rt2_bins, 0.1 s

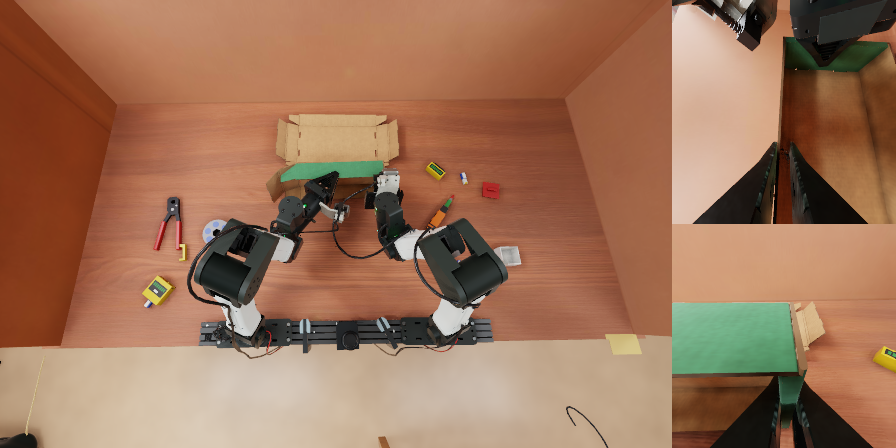R 427 -107 74, 94 3 -33, 2 -100 -3, 8. L 408 26 135, 79 -62 -6, -7 1 -100, 13. Camera 39 25 878, 30 0 -95, -1 -100 0

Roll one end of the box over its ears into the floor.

0 128 128 128 128 128 128 255 128 128 128 128 128 128 207
